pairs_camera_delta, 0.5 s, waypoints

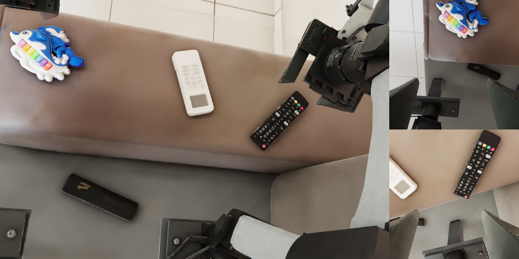R 196 -77 629, -12 -12 99, 88 44 16, 81. L -246 -165 464, -28 -12 95, 96 6 29, 87. Camera 868, 27 -27 -92

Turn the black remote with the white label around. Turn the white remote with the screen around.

R: position x=+18 y=+40 z=+121 rotation rx=-7.1 ry=+6.1 rz=+20.5 grip=-1 | L: position x=+120 y=+17 z=+117 rotation rx=+6.3 ry=-5.9 rz=-7.5
